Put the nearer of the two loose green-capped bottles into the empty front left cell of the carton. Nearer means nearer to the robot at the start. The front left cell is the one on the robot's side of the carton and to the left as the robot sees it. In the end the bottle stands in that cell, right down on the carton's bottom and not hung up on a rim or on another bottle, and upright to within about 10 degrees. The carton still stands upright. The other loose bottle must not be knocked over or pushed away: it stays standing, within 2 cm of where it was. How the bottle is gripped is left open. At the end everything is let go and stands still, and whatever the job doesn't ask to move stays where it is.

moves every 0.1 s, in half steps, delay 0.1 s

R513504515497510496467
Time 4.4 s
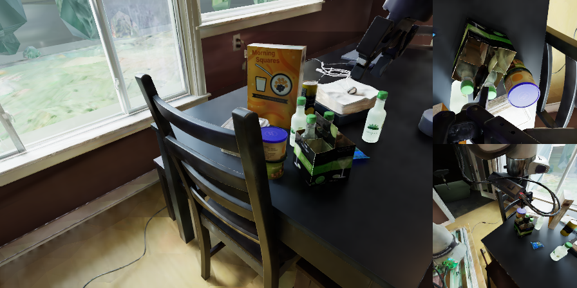C532 R569549378468595508423479440090e616451261

R528508531495518496467
R554516563493534490470
R577520591491544487480
R597528618488550483490
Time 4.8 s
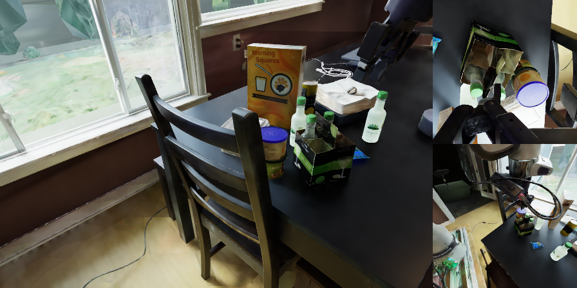C532 R574550382471595509416479451057e613450265

R611536636487552481500
R618542648485552480500
R621546652483552479500
R620550653483554479500
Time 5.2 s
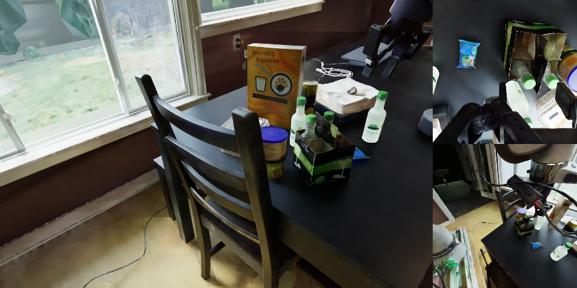C532 R588554397478597510406482472056e607449278

R619552653483554479500
R614556648482554481500
R609558644482554483500
R594560630483554485500
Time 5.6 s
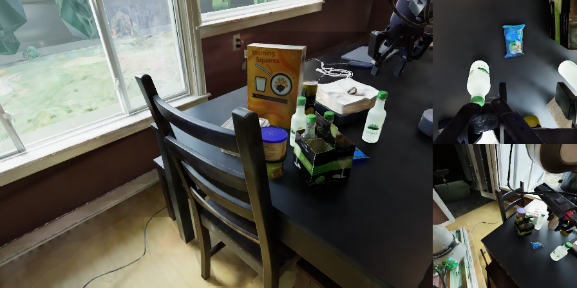C532 R606561417490599508400490500056e600453300

R581562615483554485500
R553556584485544489500
R534548560486534491500
R515530538491522496500
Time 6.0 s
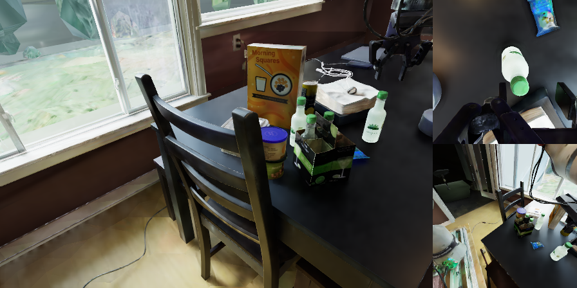C532 R618570431499600503403498524056e595462319

R505510522495514497500
R501498512497508501500
R500492504496506503500
R499492502
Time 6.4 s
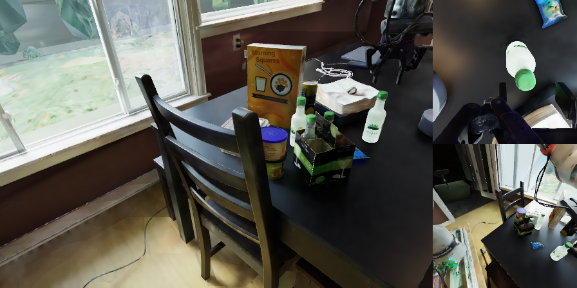C532 R619574435501600501405501530056e593466324

R500494500
R501496503
hold
hold
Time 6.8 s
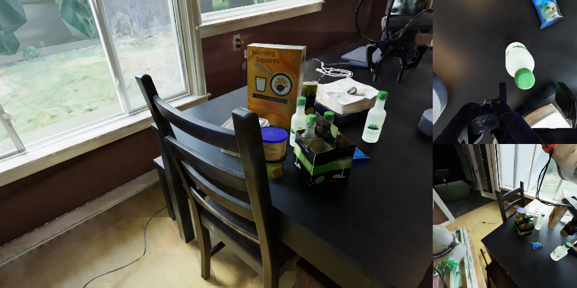C532 R619572435500600500405500532056e594466324

hold
hold
hold
hold
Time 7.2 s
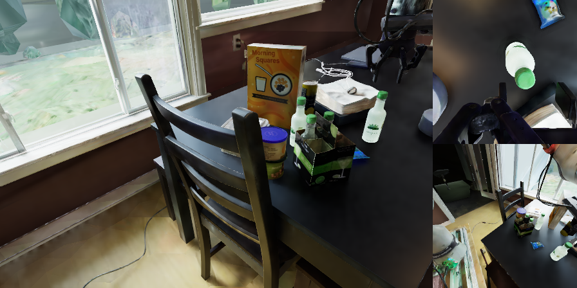C532 R619573435500600499405500532056e594466325

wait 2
R503518499
R504532500
R505544503
R505542503
R504540506
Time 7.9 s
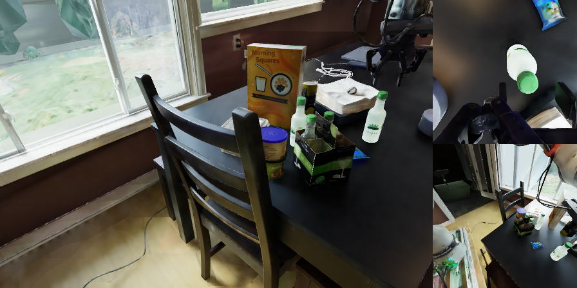C532 R620576434500600498406501533056e593467327

R501532507504496500500
R499528506504496500500
R499526506506494501500
R497524505506494501500
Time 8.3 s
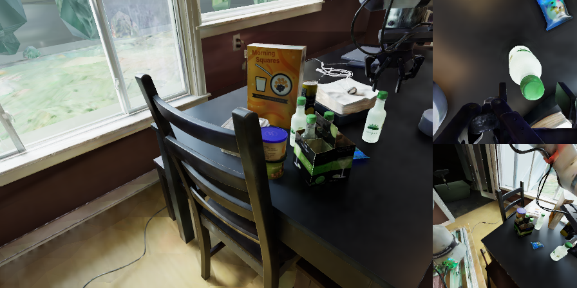C532 R620581435500600497406501534056e593469329

R498526504504494500500
R497524501504494500500
R497518501504496500460
R497512501505496503460
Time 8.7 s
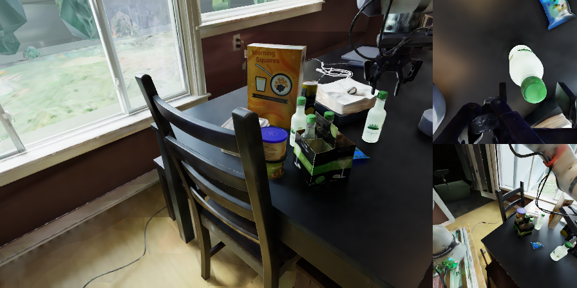C532 R620583435501600497406502534055e593470330

R497508501505496503460
R497506501505494503460
R498506499504494500468
R497506496504496502474
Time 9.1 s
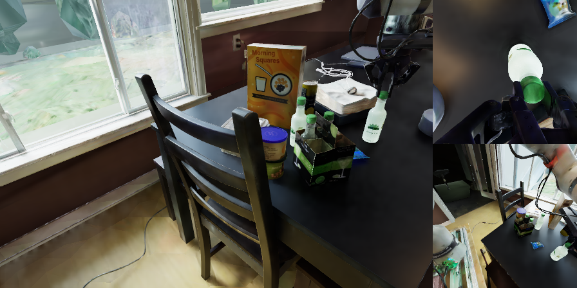C532 R620584436501600499406501533026e593470330

R496506494502498501475
R497506492502498501475
R496506494
R496506494
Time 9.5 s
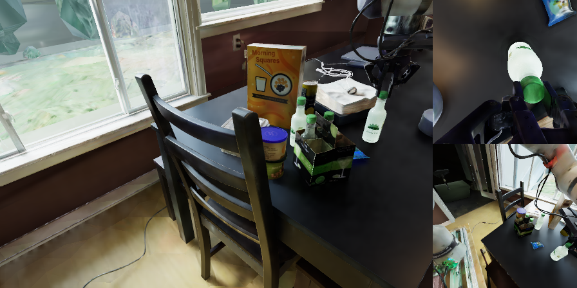C532 R621584436501600500405500532026e593470330

R496506494
R496506494
R496506494
R496506494
R496506494
R496506494
R496506494
R496506494
R496506494
R496506494
R496486494
R496466494
R493428490497506501490
R490392489497514501490
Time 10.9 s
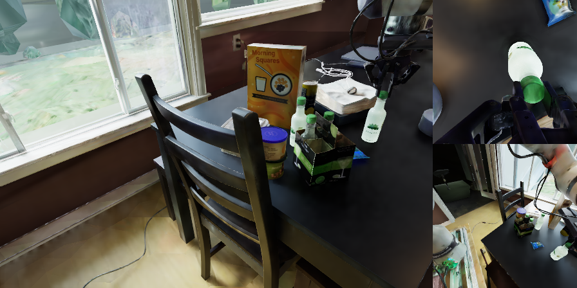C532 R620583436500600501405500532026e593469328

R472354474498524499490
R457330460497534496490
R434332438495538496490
R416344421495540496490
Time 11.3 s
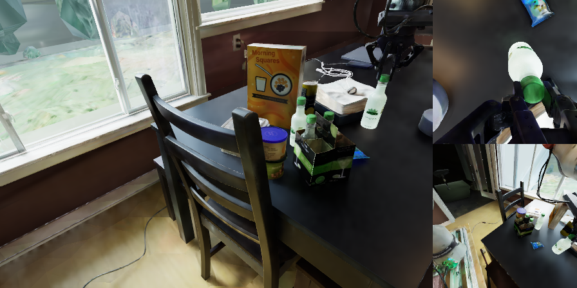C532 R616567434498600501409498542026e594464321

R403368406495542496490
R398388393495542496490
R395406385495544496490
R394416382497544496490
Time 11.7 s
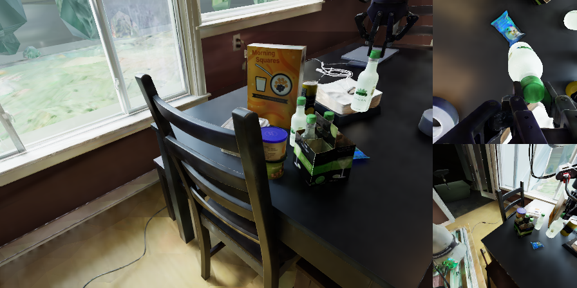C532 R599549425498600501419498558026e594455307

R390426380497544496490
R387434379497544496490
R387448379498544495490
R390458380498544495490
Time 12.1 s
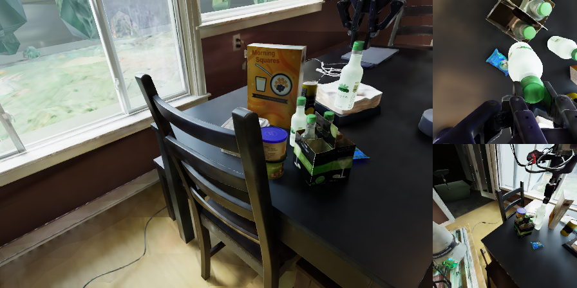C532 R580539410498600500432499573026e598451293

R407478392498544495490
R424492407498544495490
R454504432501538494490
R477510454501530494490
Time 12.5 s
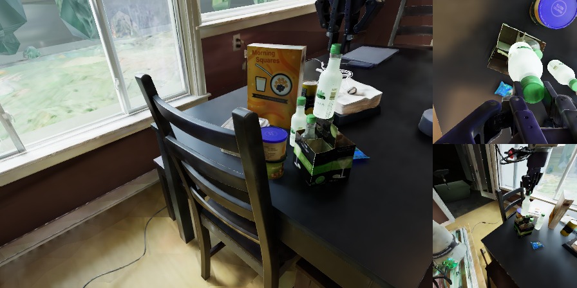C532 R561538394498600498449500586026e601449284

R498504477503522495490
R509496491503514495490
R513490500504510495490
R513486501504508495490
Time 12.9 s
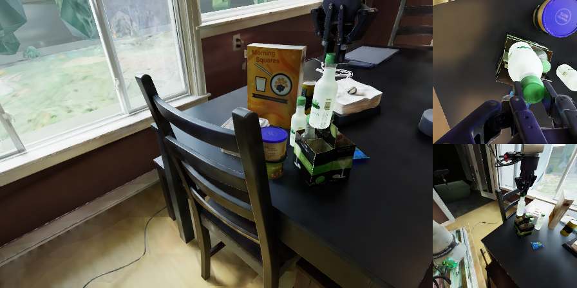C532 R559540390498600498455501589026e602449282

R512484503504506495490
R513484501503506495490
R508486502
R504490500
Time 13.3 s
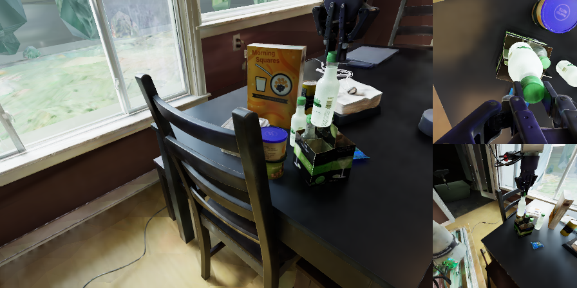C532 R560539391500600500456500590026e603449281

R504494497
R504498497
hold
hold
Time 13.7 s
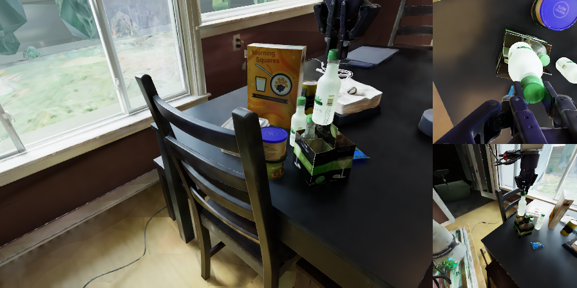C532 R560539391500600500457500590026e603449281

hold
hold
R498498504
R498498504
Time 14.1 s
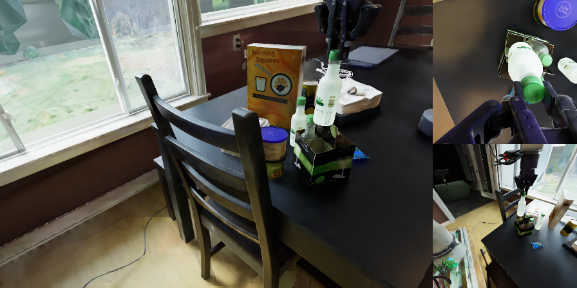C532 R560539390500600499457501590026e603449281

R500498504
hold
hold
hold
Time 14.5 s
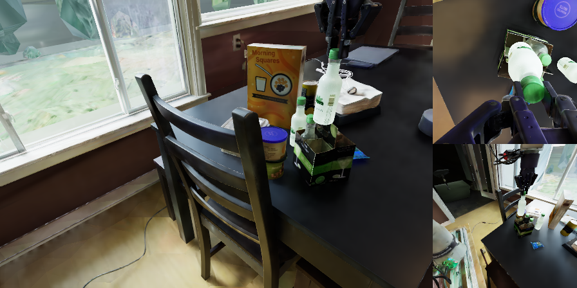C532 R560538390500600500457501590026e603449281

R499504502
R499504502
hold
hold
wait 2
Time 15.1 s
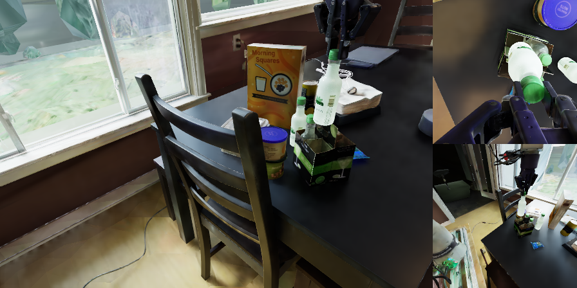C532 R560539391501600499457501590026e603449282

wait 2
R500524500
R501548498
R501576498
R501598498
R501582498
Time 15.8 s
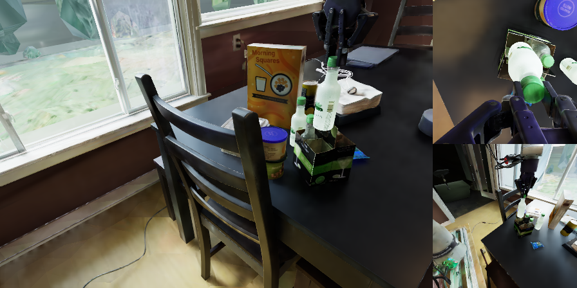C532 R560546391502600499457502590026e601449283

R502572496
R499562497
R499564497504500506490
R500570496504500506490
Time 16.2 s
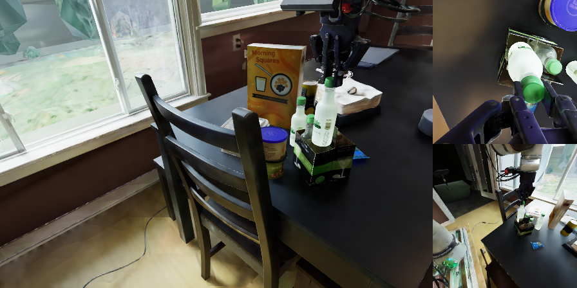C532 R561556391503600499457502590026e599449287

R499586493502500505490
R499594493501500507490
R499592493501500507490
R500584496501500507490
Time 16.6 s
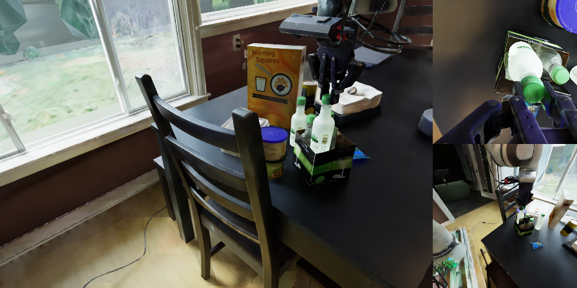C532 R561566391503600499457502590026e597450289

R500570496501500507490
R500558496501502507490
R500546496501502507490
R500538496501502507490
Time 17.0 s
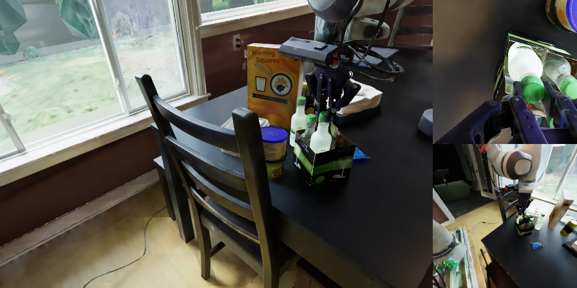C532 R561576391503600499457502590026e593451294

R499526493501502507490
R501524494502502505490
R501522494502502505490
R499524493501502507490
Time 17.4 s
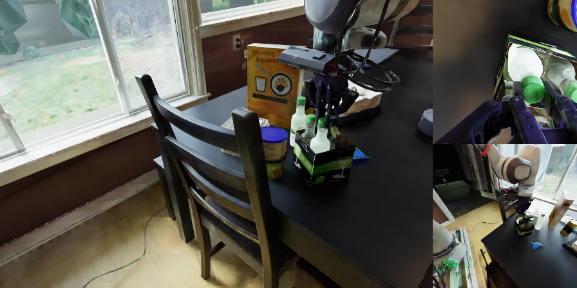C532 R561579391503600499457502590026e592452296

R499526493501502507490
R499526493501500507490
R501520494502500505490
R501514494502502505490
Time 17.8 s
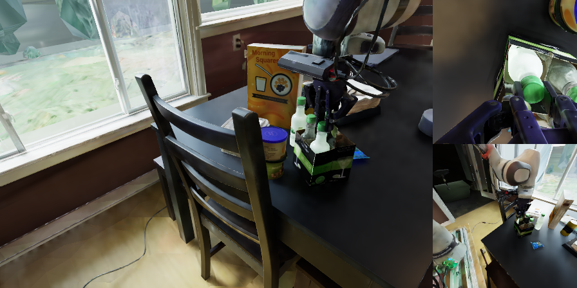C532 R561582391503600499456502590026e591452297

R501510494502502505490
R499506493501502507490
R499506493501502507490
R499506493501502507490
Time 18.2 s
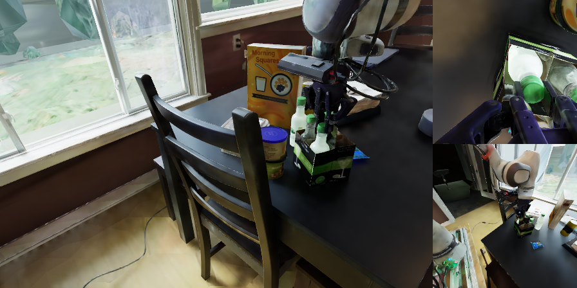C532 R560583391502600499457502590026e590452298

R501506494
R503504493
R503504493
R502504492
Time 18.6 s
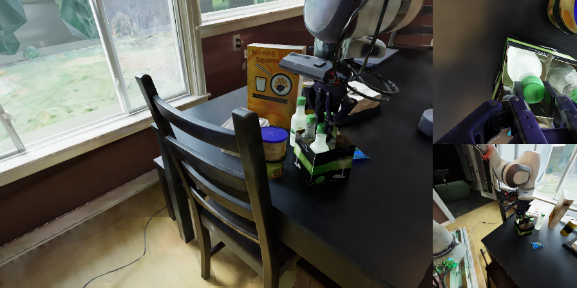C532 R560583391500600499457501590026e591452297

R501504494
R501504494
R501504494
R500504496
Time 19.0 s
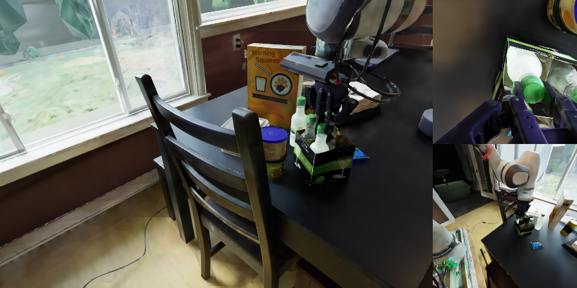C532 R561583391500600500457500590026e591452297

R500504496
R499504497
R499504497
R499504497501500498519
R499504497501500498519
R501504498499500497519
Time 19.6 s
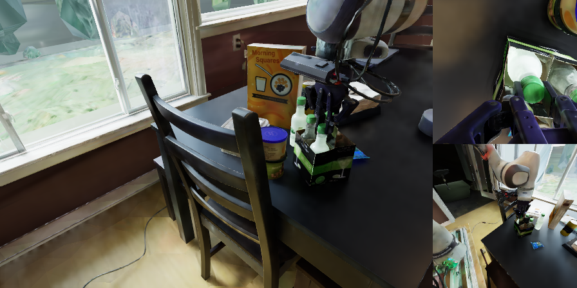C532 R561583390500600500457500590030e591452297

R499500502501500498511
R498494508
R498492510
R500494509
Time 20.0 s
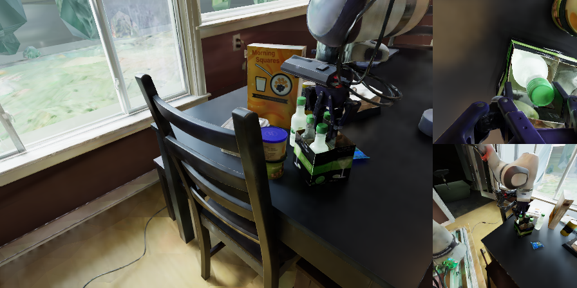C532 R561584389500600499457501590045e591452297

R500494509
R501494507
R500496504
R501498503
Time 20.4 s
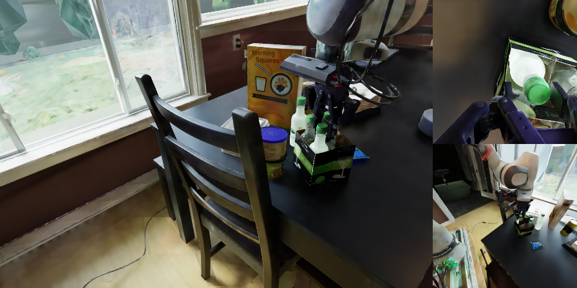C532 R560584390500600500457500590045e591452297

hold
R503464499
R501430498
R500392496
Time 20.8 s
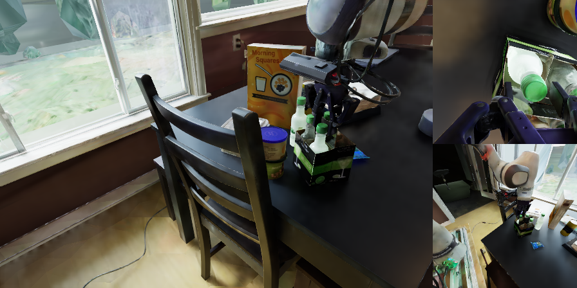C532 R561582391501600501457500590045e592452296

R499368493
R501398489
R500438487
R500478485
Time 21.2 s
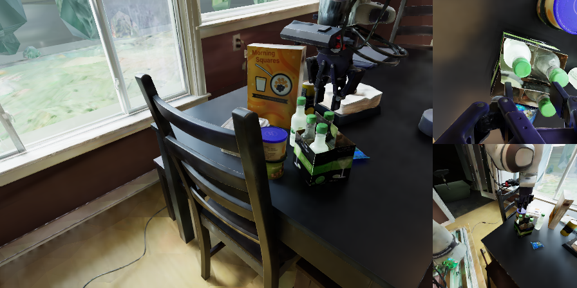C532 R560566392500600501457499590045e597450290

R502500486
R501506487
R501506487
R500506491
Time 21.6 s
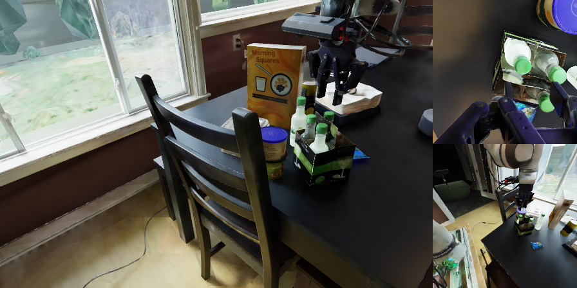C532 R561564391500600501457499590045e598449288

R499504493
R500502496
hold
hold
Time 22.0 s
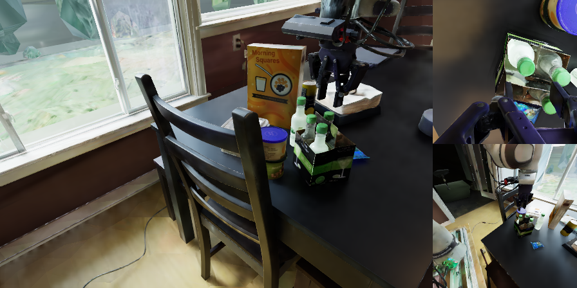C532 R561565390501600500457500590045e598449288

hold
hold
hold
hold
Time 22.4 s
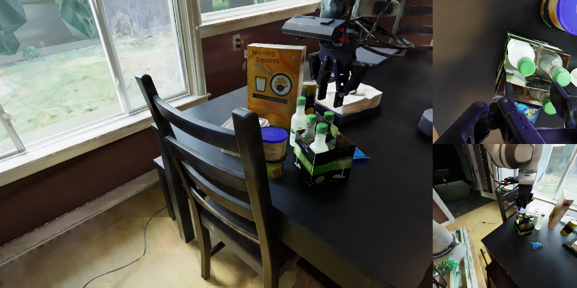C532 R561565390501600500457500590045e598449288

hold
hold
hold
hold
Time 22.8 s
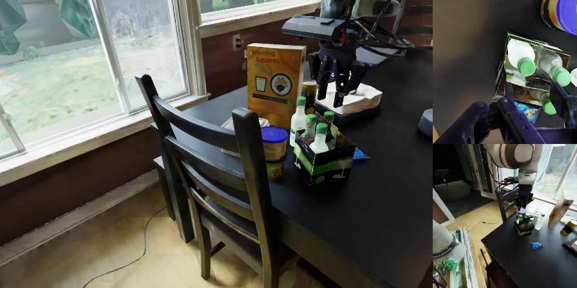C532 R561565390501600500457500590045e598449288

hold
hold
hold
hold
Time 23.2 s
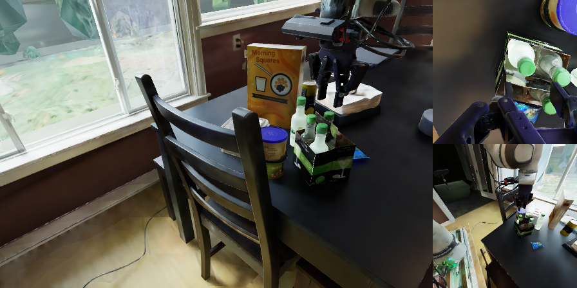C532 R561565390501600500457500590045e598449288

done
